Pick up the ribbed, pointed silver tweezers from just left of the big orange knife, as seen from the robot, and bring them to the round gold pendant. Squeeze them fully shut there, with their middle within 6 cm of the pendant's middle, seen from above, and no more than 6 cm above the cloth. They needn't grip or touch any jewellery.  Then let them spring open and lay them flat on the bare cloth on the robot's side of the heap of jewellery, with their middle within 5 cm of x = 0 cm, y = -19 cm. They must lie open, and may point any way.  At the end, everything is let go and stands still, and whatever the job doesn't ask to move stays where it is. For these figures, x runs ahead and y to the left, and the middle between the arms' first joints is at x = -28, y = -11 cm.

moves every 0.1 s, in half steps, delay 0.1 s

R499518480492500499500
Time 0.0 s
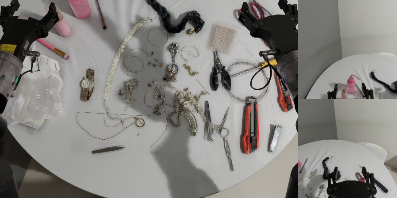C575 R560628331485528595599499516071e574654202 L446628331513528595599500487071e438654203

R498536458484500498500
R499546445480498496500
R500548442478498495500
R501544446480498496500
R499544445480498496500
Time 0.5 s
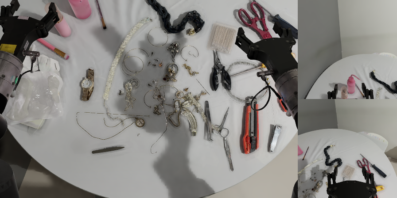C575 R560637320485542589598499517071e576654197 L446628331513528595599500487071e438654203

R498546441478500495500
R498544441478500495500
R499548439474498494500e641448483
R505556431470498490500e636440485
R505560426468498489500e609444487
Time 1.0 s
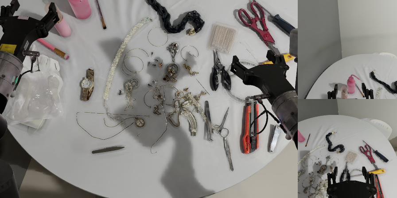C575 R559646308485556581598501518071e589650191 L446628331513528595599500487071e438654203

R504558422466498488500e587448488
R505552426470496490500
R503536445480496492500
R501536446476498495500e533474499
R497540438473498493500e538468507
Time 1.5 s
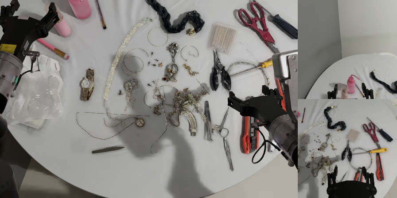C575 R559658291487576564598499520071e606641189 L446628331513528595599500487071e438654203

R501526455482498492500
R499524454481498494500
R500530444472498495500e564430529
R500520459481498494500e564426533
R511516468484498491500
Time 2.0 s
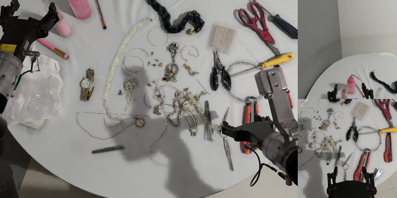C575 R558666277490589545598500522071e616630192 L446628331513528595599500487071e438654203

R499518461481498494500
R505516467483500493500e537430537
R507510479489498495500
R504506484491498496500
R501506483490500498500
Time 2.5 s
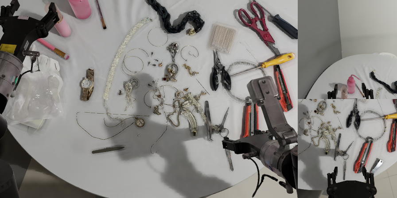C575 R558670268493595532597500523071e625616199 L446628331513528595599500487071e438654203

R502504486493500497500e511466522
R503504488493500497500e509470519
R502504490493500497500
R501504492494500498500
R502504490494500498500
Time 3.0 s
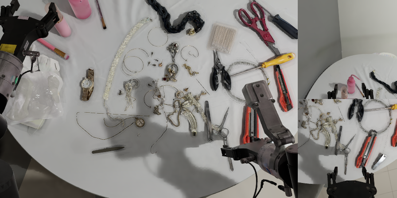C575 R558672264494597524597500523071e627611203 L446628331513528595599500487071e438654203

R503502493
hold
Re502488505
Re502488505
hold
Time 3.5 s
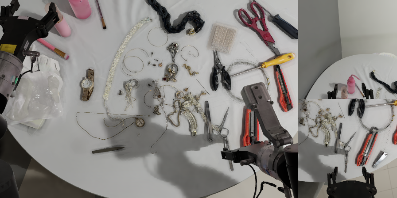C575 R558673262495598522597500523071e627608205 L446628331513528595599500487071e438654203

hold
hold
R498514484494502500460
R496526468490504498460
R496534462486504498461
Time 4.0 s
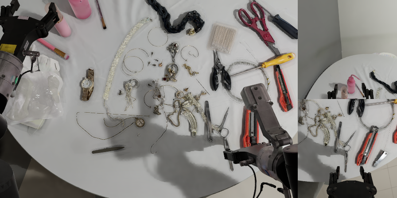C575 R558674260496598520598499522049e628608205 L446628331513528595599500487071e438654203

R497532466487504499480
R499526476490504498491
R498522478491502496500e499488517
R500512489
R500508496498502499500
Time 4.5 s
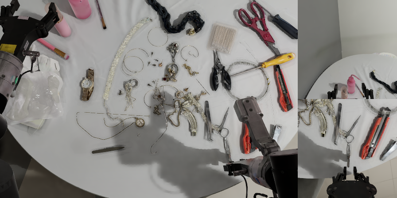C575 R557681253498599510598499519020e627607207 L446628331513528595599500487071e438654203

R499512493496504500500
R498514488494502500500e501486513
R499516487494502500500e500482515
R504510495
R502510494496502498500
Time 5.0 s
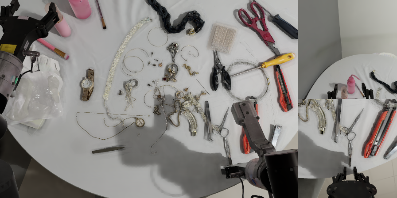C575 R557684251499600507598500518020e627606210 L446628331513528595599500487071e438654203

R502508494
R501506498
Re501488509
Re501488509
R503498503
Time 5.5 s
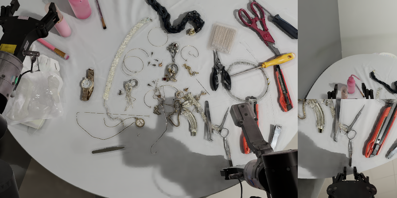C575 R557685250499600505599500517020e627605211 L446628331513528595599500487071e438654203

hold
hold
hold
R503510499496500498500
R501518498492498499500
R499512497494498500500
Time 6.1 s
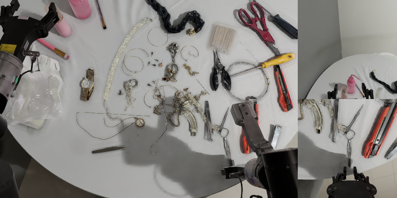C575 R557686250500600504599500516020e627605211 L446628331513528595599500487071e438654203

R498510499496498498500
R499514497496498498500e496488520
R499514497494498500500e497484523
R503510503
R498512504
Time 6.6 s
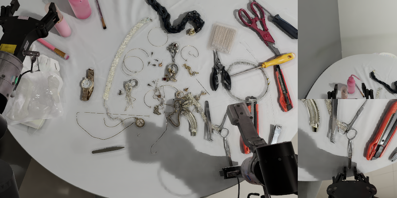C575 R557690249501600499598500518020e626604215 L446628331513528595599500487071e438654203

R498512499
R497508497500498500492
R498504495500498500491e500492504
R499502493500500500494e500490504
R502502496
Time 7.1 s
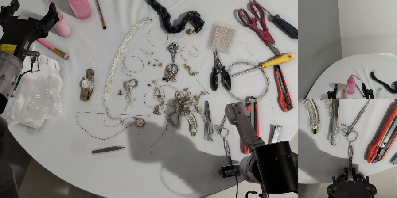C575 R557691250500600499598500518012e625604216 L446628331513528595599500487071e438654203

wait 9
R501504498
R501506498
R501506498498500499495
R503506499498500499495
R503506499498500499495
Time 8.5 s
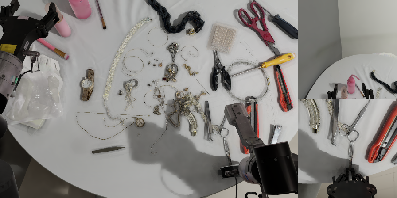C575 R557691249500600499598500519008e625603216 L446628331513528595599500487071e438654203

R504504500500500500495
R504504500500502500495
R503504499498502499504
R503504499
R504504500
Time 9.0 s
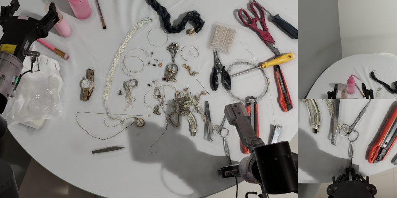C575 R557691249500600499598500519008e625603216 L446628331513528595599500487071e438654203

R504504500
R504504500
R503504499
R503504499
R504504500
R504504500
R504504500
R503504499
R503504499
R504504500
R499490502508492501500 L509514482496514500460
R496476505516484504500 L520528463492528499460
R483472504515478506500 L513538453489530500469
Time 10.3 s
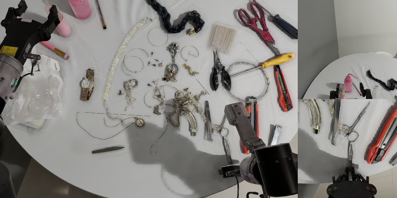C575 R557690250499600503597500522008e626603215 L449630329521529593598499479049e434654202

R476474510514478508500 L513538453488532502488
R468476515514476508500 L515538454488532502500
R468478519514476508500 L515538454488532502500
R461480521513476510500 L517540453489534500500
R459484522514476508500 L516540455489534500500
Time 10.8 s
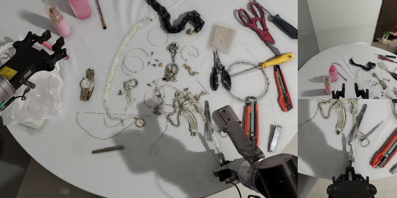C575 R550685253491599514590502543008e627601214 L455639316548537579586494450028e419650194

R456486523512474507500 L516542455487532501500
R454488522510474508500 L519540454487532501500
R454490527510474508500 L523540455488534502500
R453492526510474508500 L525542456488534502500
R450494527510474508500 L526540457489534500500
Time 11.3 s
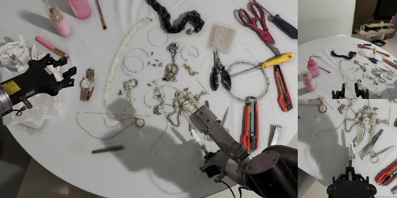C575 R540683258480596520577503563008e625603217 L461649304570544556567488427028e407643193

R450496527510474508500 L526538457489534500500
R450496527510474508500e481498535 L526538457487534499500
R451498525508474506500e479496539 L528538458487534499500
R449498529508474506500 L531538461489534500500e473468534
R448500526506474507500 L533538462489534500500e474466541
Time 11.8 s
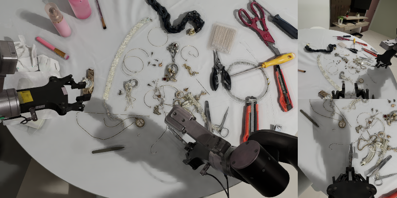C575 R527683264469593521560502580008e620605225 L469658293584547527540478411028e401638198

R451504525506474507500 L532540459488536502500
R450504527506472507500 L536538461489536500500
R453504524506476507500 L536534470491530501500
R461502521505480504500 L536528476492524499500e501480546
R468502515503484503500e478484532 L532520481494520500500e495476543
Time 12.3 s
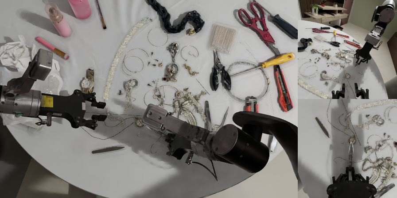C575 R516685269460590517541501591008e614605232 L477667283587549498515470406028e400634207

R479498513504490502500e484484524 L511518489497514503500
R486498512504492502500 L514510493497510501500
R484500508501492503500 L518512494497510501500
R485500509502492501500 L518510492498510499500e496480526
R486498507502492501500 L515508495498508499500e489474526
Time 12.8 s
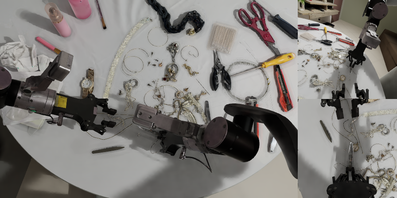C575 R511686271457589514532501595008e611603237 L483671280586548485502466406028e401632215

R486498507501494503500 L504512495498506504500
R488498508501494503500 L508508497497506501500
R488498508502494501500 L513508495498506499500
R491498507 L512506496498506499500e496480520
R494498504 L505502498e491478516
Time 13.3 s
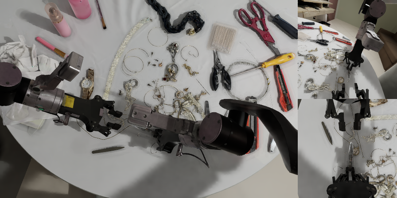C575 R508687272456589512526500596008e608603239 L486673279586547479497465407028e401629219

R497496503 L495504502
R497496503
R497496503
R497498501
hold
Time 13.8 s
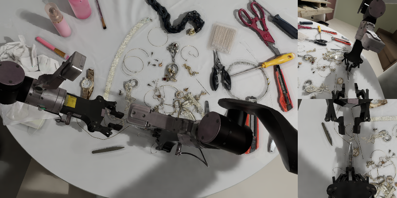C575 R507686273456589512526500597008e608603240 L487673278585547477495464407028e400626222

hold
L513508499
L528516496
L524512495
L520510493e501490513
L522512494e498486514
L518512494
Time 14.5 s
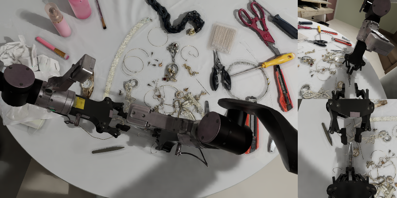C575 R507686273455589512526500597008e608603240 L491675278586546478495464407028e401626223

L515508495
L515506495
L515506495
L516508493e502490512
L516508493e499488513
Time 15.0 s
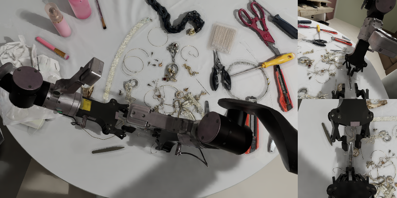C575 R507686273455589512526500597008e608603240 L494677277585547478495464407028e402626224

L506506496
L503502497
L503500499
L503498499501502498472
L503498499501502498472
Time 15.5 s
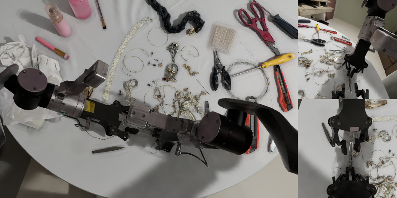C575 R507686273455589512526500597008e608603240 L496679277585547477495464407028e402625225

L503498499498500499484
L503500499500500500494
L503500499500500500494
L503500499500500500494
L502500501
L500498500
L500500500
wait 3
R500498500500498500509 L500500500500500500526
L500500500500500500526
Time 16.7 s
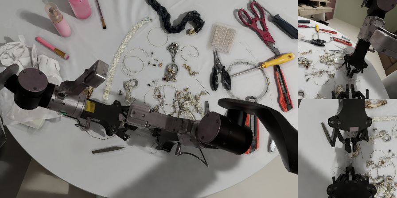C575 R507686273456589512525500597008e608603240 L496679277585547477495464407009e402625226

L500500500500500500520
hold
hold
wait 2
R518496492499500493500 L476484505
R539492484496500488500 L454470511
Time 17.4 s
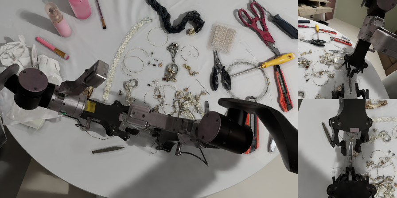C575 R507686273455589512525500597008e608603240 L497679277585547477495464407032e402625226

R548490479496502483500 L444456520
R547492474495502481500 L447450519
R541490474495500481500 L449450518
R549490470495500476500 L455450516e473456502
R554492464494500472500e498468510 L460446514e475452503
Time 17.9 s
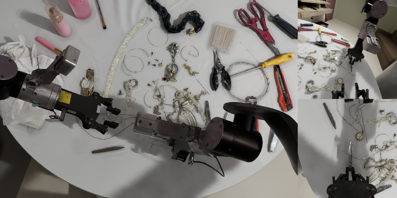C575 R518685266470595508525500597008e610599239 L485669279585547476494464407032e397619224

R534494475496500483500e495464513 L473470508
R533498479497498481500 L488490502
R540502471495498476500 L497500497
R532504470494498482500
R526508478497498486500 Le497480507
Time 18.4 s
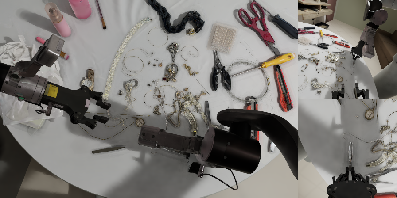C575 R529684258490599503526500597008e609594241 L480661281585547477495464407032e393613225

R522514483497500486500e484474517 Le496478509
R519514486498500488500 L495504502
R516510492499500491500
R511508489498500495500e486474514
R506512492e482468517
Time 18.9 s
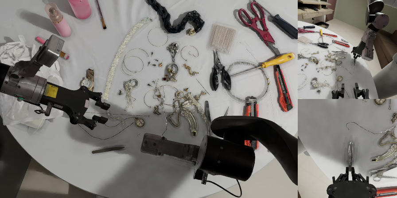C575 R534687254501600500526500597008e606590245 L479662281585547477495464407032e393611225

R508512501500498496500 Le496478509
R506514500 Le496478509
R503514499 L496502500
R502512494e479470513
R502508494e481468514
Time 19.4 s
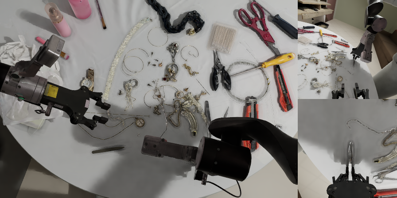C575 R535690253502600499525500597008e603586247 L479662281585547477494464407032e392608226

R506498507
hold
hold
hold
hold
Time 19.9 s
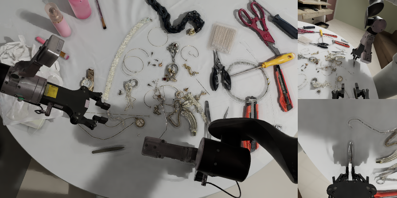C575 R536691253503600499525500597008e601583249 L479662281585547477495464407032e392608226

R501500498500500500514
R501500498500500500509
R500500500500500500505
hold
hold
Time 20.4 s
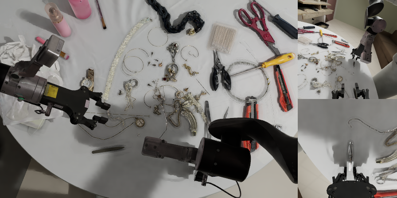C575 R536691253503600499525500597018e601582248 L479662281585547477495464407032e392608226

hold
R500470500
R500440500
R500424506
R500424506e498424490
R500454506e491442496
R502484510
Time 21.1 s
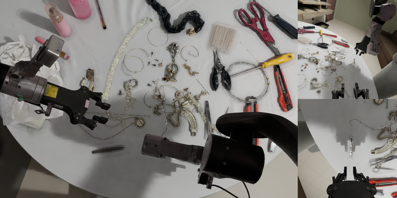C575 R536677252502600499525501597018e603573246 L479662281585547477495464407032e392608226

hold
hold
hold
hold
hold
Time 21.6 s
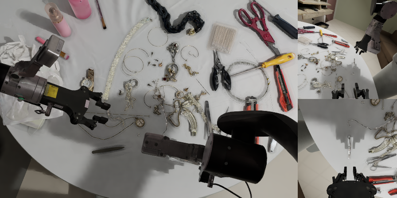C575 R536676253503600499525500597018e602570246 L479662281585547477495464407032e392608226

hold
hold
hold
hold
hold
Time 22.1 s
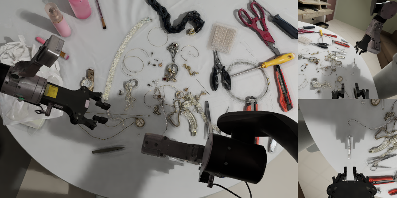C575 R536676253503600499525500597018e602570246 L479662281585547477495464407032e392608226

hold
hold
hold
hold
hold
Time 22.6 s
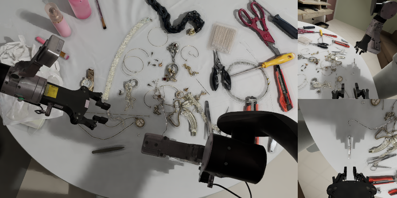C575 R536676253503600499525500597018e602570246 L479662281585547477495464407032e392608226

done
